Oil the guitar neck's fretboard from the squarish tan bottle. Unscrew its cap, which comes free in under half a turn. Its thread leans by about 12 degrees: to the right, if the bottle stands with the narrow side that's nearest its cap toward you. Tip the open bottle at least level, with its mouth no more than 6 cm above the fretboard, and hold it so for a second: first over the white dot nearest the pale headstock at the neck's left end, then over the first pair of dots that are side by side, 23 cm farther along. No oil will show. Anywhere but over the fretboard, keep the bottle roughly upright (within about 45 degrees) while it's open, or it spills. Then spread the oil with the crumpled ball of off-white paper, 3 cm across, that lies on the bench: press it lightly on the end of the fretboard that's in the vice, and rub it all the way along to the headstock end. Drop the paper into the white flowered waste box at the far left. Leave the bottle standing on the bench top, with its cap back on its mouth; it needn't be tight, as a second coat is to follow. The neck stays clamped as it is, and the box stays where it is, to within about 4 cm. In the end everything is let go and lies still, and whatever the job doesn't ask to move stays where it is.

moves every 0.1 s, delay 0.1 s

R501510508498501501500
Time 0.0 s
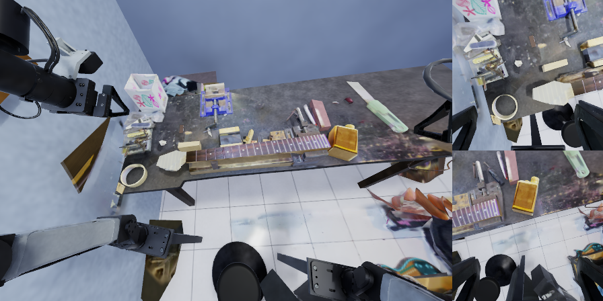C559 R595561296509587548599499484098 L420564324508589544599499483098

R503520515495502502500
R505530523493504503500
R504535526491505504500
R504535526491506504500
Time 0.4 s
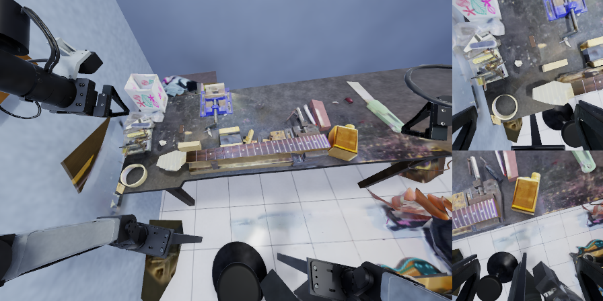C559 R596566300507590544599501483098 L420564324508589544599499483098

R503523518494505502500
R503523518495505502500
R504524521495505502500
R504532525493505503500
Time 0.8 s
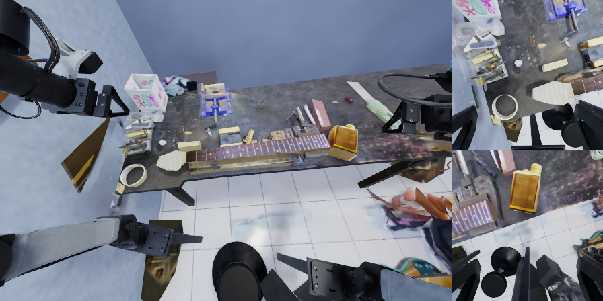C559 R597577308505594535597503478098 L420564324508589544599499483098

R503526519493504503500
R503524520494504502500
R503524523495504502500
R504527529495505502500
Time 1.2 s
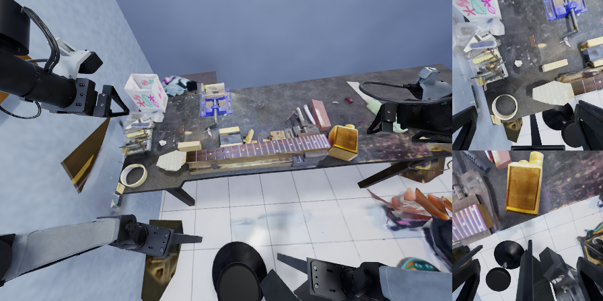C559 R598587313502597526597505474098 L420564324508589544599499483098

R504517525497504501500
R505515526498504501500
R505515530498504501500
R505523533496505501500
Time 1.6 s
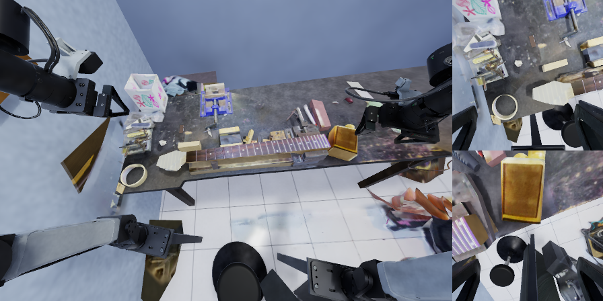C559 R599598320499599517595506470098 L420564324508589544599499483098

R503519525496504501500
R503517523497504501500
R504513524498504501500
R504514525497503501500
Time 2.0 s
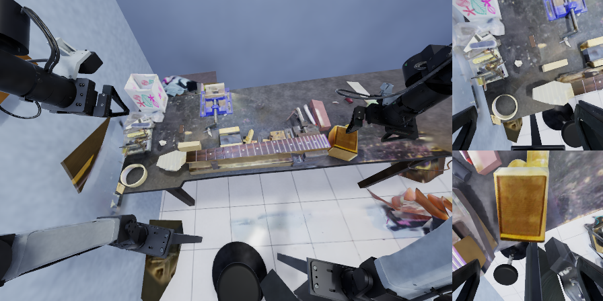C559 R601607327497599510594506466098 L420564324508589544599499483098

R502515521497503501500
R501512518498502501500
R500504513
R500502513500501500500
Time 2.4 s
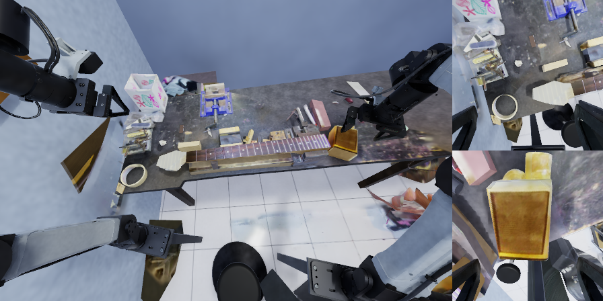C559 R602613332496600505593506463098 L420564324508589544599499483098

R499502512
R499504513500501500500
R499505512
R500504512500501500500
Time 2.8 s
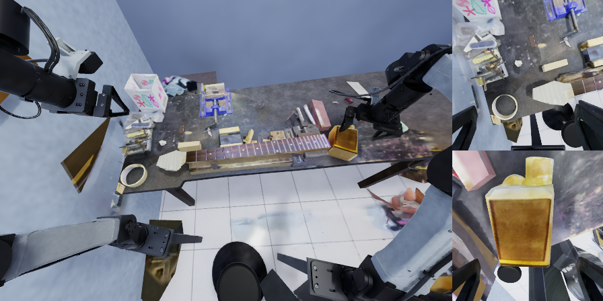C559 R602615334495600503592506462098 L420564324508589544599499483098

R500503512
R499502511500501500500
R499501509
R498499508
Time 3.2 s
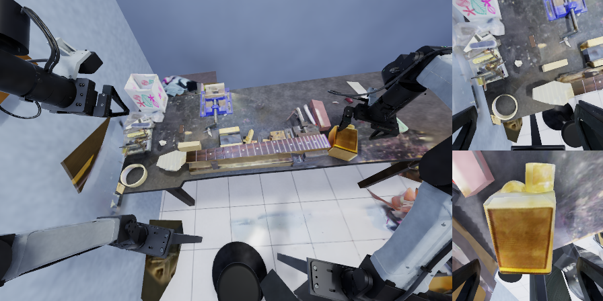C559 R603617335495600502592506461098 L420564324508589544599499483098

R498498507
R498497506
R498498506
R498498506
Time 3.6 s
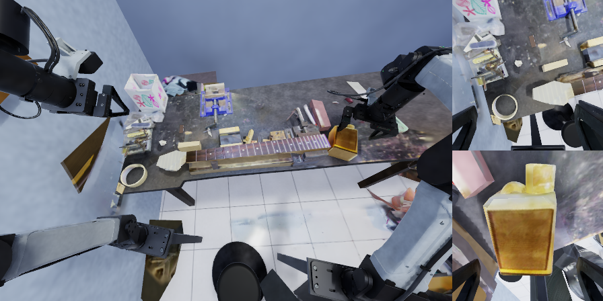C559 R603617336494600501592506460098 L420564324508589544599499483098

R499498505
R500499503
hold
hold
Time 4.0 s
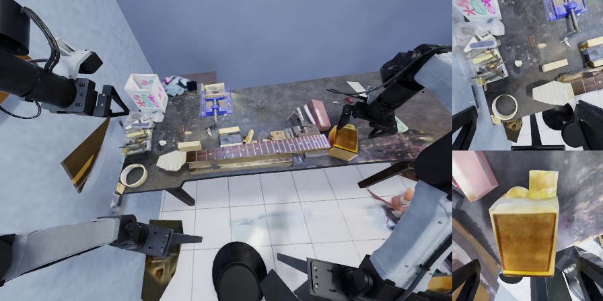C559 R602617337495600503592506461098 L420564324508589544599499483098

hold
R500509500500501500500
R499518500501501501500
R498526498
R497526493
R498520494
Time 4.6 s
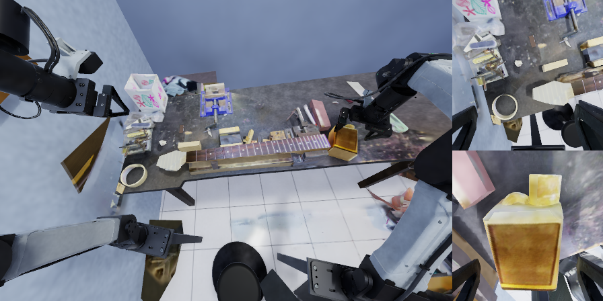C559 R603621338495600504592506460098 L420564324508589544599499483098

R498517495
R498512495
R498512495
R498513495
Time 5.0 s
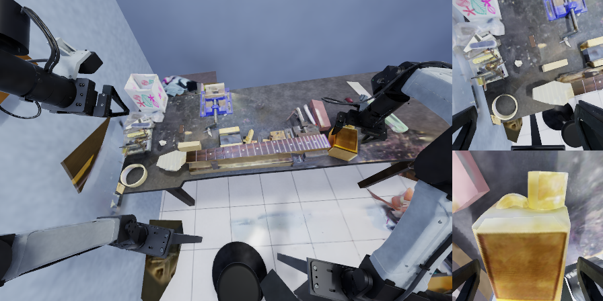C559 R603626338495600504591506460098 L420564324508589544599499483098

R497514495
R497514495
R497514495
R497512495
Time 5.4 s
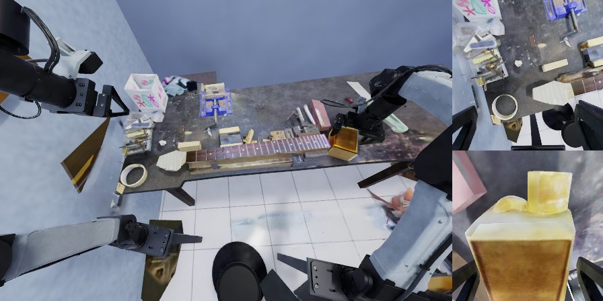C559 R603628338495600504591506460098 L420564324508589544599499483098

R497510494
R497509494
R497508495
R497508495
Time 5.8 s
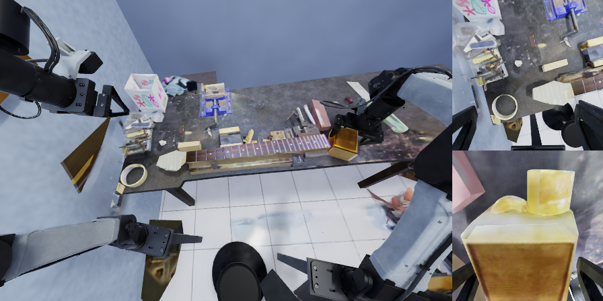C559 R603629338495600504591506460098 L420564324508589544599499483098

R497507495
R498506496
R499503498
R499501500
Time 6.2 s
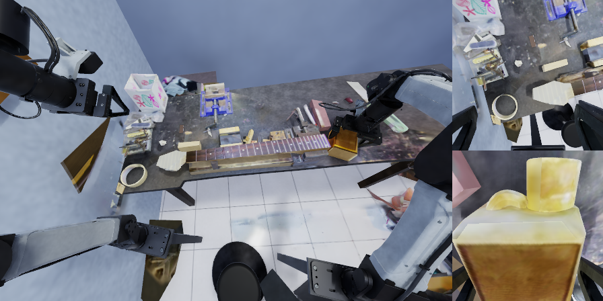C559 R602631337495600503591506460098 L420564324508589544599499483098

hold
hold
hold
R499500500500501500468
R499500500500501500468
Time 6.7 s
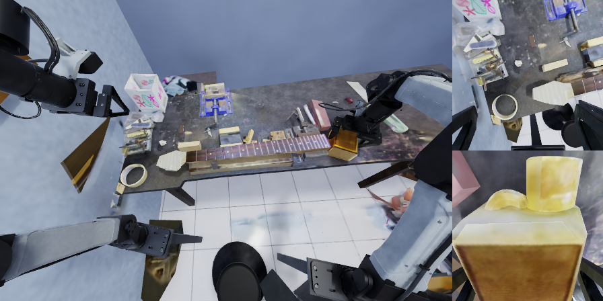C559 R602631337495600503591506460090 L420564324508589544599499483098

R500500499500501500484
R500500499500500500485
R501500499500500500485
hold
R500487499 L508499499501505500500
R500474499 L517499499502509500500
R501460501502498500490 L524498498503514500493
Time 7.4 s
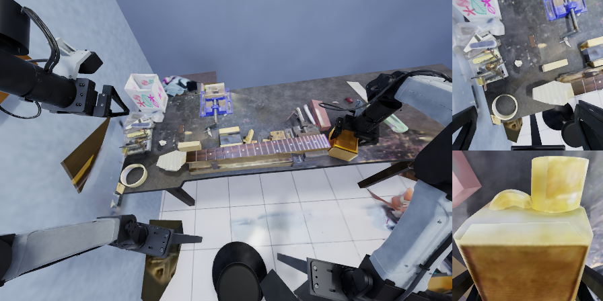C559 R602631337494600503591506459082 L420564324508589544599500483098

R503447508507496499490 L529498497504517500493
R505439514512494499490 L531496497505518500500
R504448512512494499490 L524495496504514499500
R502443511514492500490 L524495496504514499495
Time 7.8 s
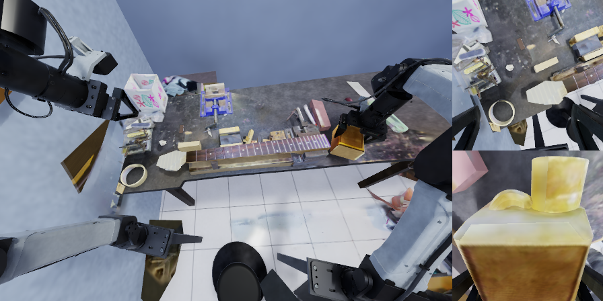C559 R601623334492600498592506461082 L428564324514589544595501468092

R500434509516489500490 L527495496504516499495
R499423509519487501490 L532495495505519498500
R492421508523483501490 L538494495506522498495
R484424504526481502490 L543494494506525498495
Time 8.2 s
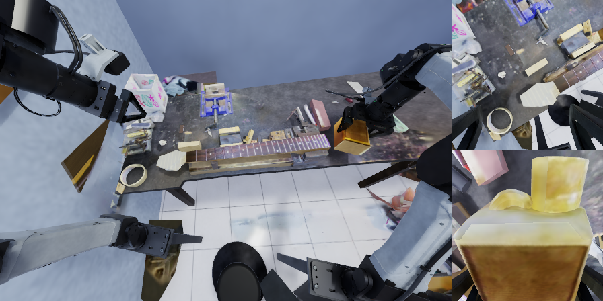C559 R599614335490599502595511470082 L436563324520588544589502455086

R475435499526479503490 L547494493506527498493
R468448493524477504490 L547494493506528498495
R462459491522476505490 L547495494506528499492
R458463491521475505490 L547496495505528499494
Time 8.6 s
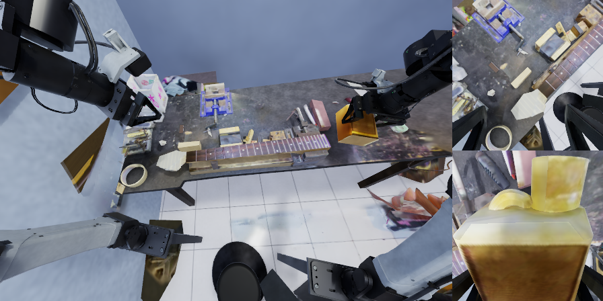C559 R595601335486597519598517487082 L447562322530585543577505436079

R457463491522475505490 L548495495505528499493
R458462491523475505490 L548491496507528498495
R458462491523475506490 L549488495508529497494
R458463491523475506490 L548487495508529497500
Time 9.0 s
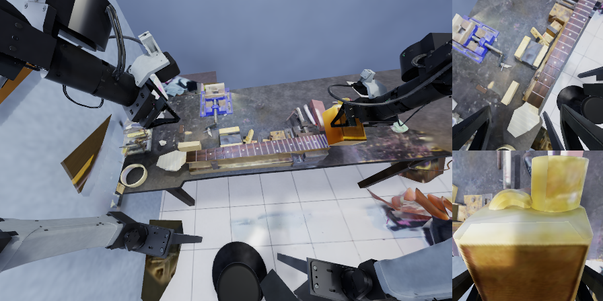C559 R583598332476593529597521512082 L461563321540585535557507418069

R457465491523475506490 L549487494507529497495
R456466490523475506490 L549488494507529497500
R456466490524475507490 L549488494507529496500
R456467489524475507490 L549488493508530496500
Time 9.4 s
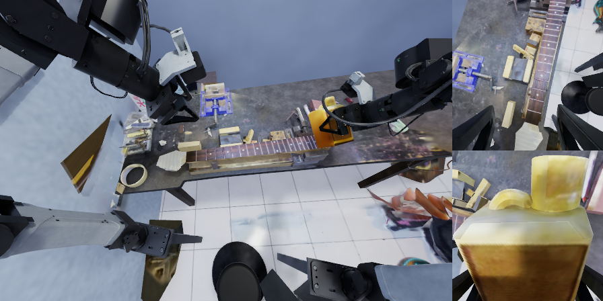C559 R569595329463585538589522539082 L477562320549583526530512405063

R456468489524475507490 L549488493508530496500
R456468488523475507490 L549488492507530496500
R456469488523475507490 L548489491507530497500
R457469487523475507490 L547490489506530497500
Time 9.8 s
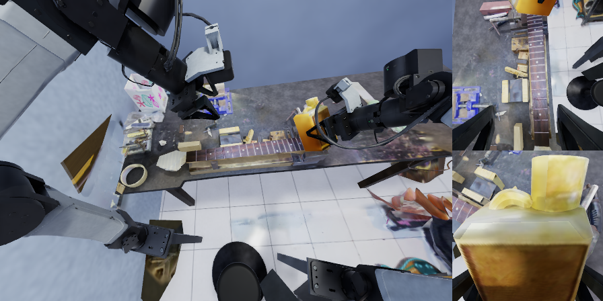C559 R557593326450576542578517561082 L491561320556581516503517402063

R456470486524475508490 L542496490505524496500
R457471486524475508490 L536503492504518496500
R457472485523475508490 L524502493503512496500
R457473484523474508490 L515497494502508496500
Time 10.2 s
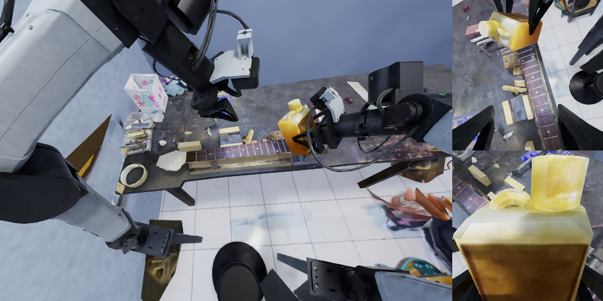C559 R546593324439567542564509576082 L501562318558581508484520403063

R457473484523474508490 L509495495501505497500
R460473484522476508490 L508495495500504497500
R470473486518481507490 L508495495500504497500
R475473487517484507490 L508495495500504497500
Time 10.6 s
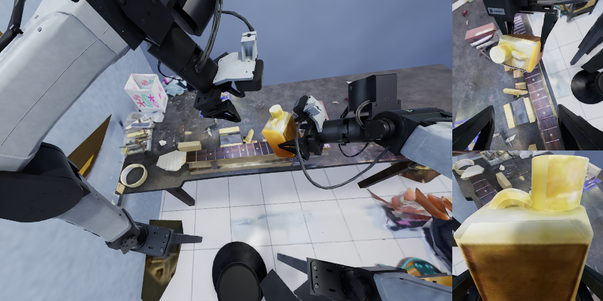C559 R533593321426557536543498590082 L503562318559581507481522404063

R478473489516485507490 L507496496500504497500
R478473489515486507490 L505497497500502498500
R481473490514487506490 L503498499
R484475491513488506490 L502498500
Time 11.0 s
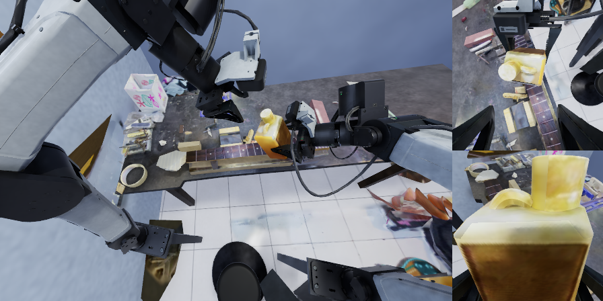C559 R527593319421552533533491594082 L505561317560580505478522405063

R486476492512489506490
R486477492511490506490
R486478492511490505490
R486479492510490505490
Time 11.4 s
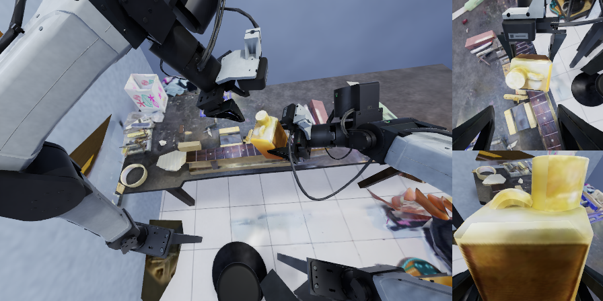C559 R523592317418548530527486595082 L505561317561579505478523405063

R489479494509491505490
R492479495508493505490
R494480496507494505490
R495481497506495504490
